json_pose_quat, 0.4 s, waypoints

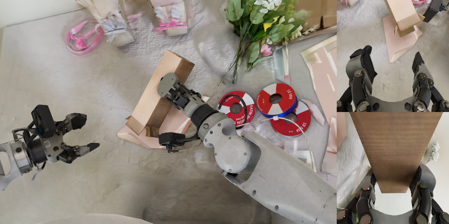R 443 -6 110, 79 60 -11, -11 31 94, 62. L 343 203 126, 39 -79 -48, -90 -44 0, 67. Camera 122 -218 855, 31 27 -91, -5 -95 -30
{"right": {"position": [0.443, -0.006, 0.110], "rotation": [0.388, 0.220, 0.710, 0.545], "gripper": 0.062}, "left": {"position": [0.343, 0.203, 0.126], "rotation": [0.271, 0.728, -0.456, 0.435], "gripper": 0.067}}

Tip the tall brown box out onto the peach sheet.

{"right": {"position": [0.436, 0.007, 0.128], "rotation": [0.485, 0.099, 0.708, 0.503], "gripper": 0.056}}
